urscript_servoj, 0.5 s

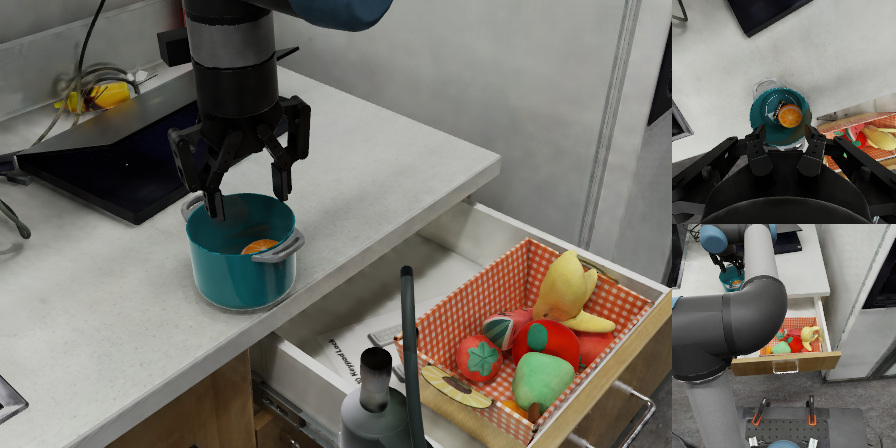R joints -173 -57 69 -102 -91 21, 692 220 317, -1 -2 -100, -23 -97 3, 60. Camera 149 595 746, 60 -55 -58, -67 -74 0
servoj([-3.0122, -0.9888, 1.2010, -1.7733, -1.5933, 0.3597])
rq_move(74)

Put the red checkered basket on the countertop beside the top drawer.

servoj([-3.0308, -1.2894, 1.6696, -1.9376, -1.6827, 0.2097])
rq_move(172)
